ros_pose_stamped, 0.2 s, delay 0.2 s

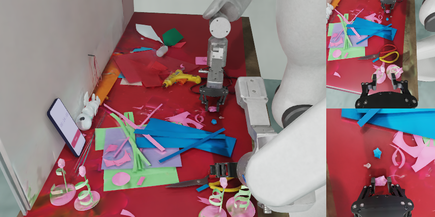R 230 -94 16, -1 21 -98, 100 2 0, 28. L 199 339 179, 14 -69 -71, -98 -19 0, 34. Camera 273 820 661, 10 -80 -59, -99 -13 0
right_pose: {position: {x: 0.2303, y: -0.0942, z: 0.0159}, orientation: {x: -0.696, y: -0.711, z: -0.072, w: 0.075}}
right_gripper: {position: 0.0279}
left_pose: {position: {x: 0.1993, y: 0.3389, z: 0.1794}, orientation: {x: 0.714, y: -0.587, z: 0.296, w: 0.242}}
left_gripper: {position: 0.0343}

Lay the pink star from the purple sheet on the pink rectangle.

right_pose: {position: {x: 0.2299, y: -0.0989, z: 0.0389}, orientation: {x: -0.696, y: -0.711, z: -0.073, w: 0.074}}
right_gripper: {position: 0.0259}
left_pose: {position: {x: 0.1991, y: 0.3390, z: 0.1793}, orientation: {x: 0.713, y: -0.587, z: 0.296, w: 0.242}}
left_gripper: {position: 0.0360}
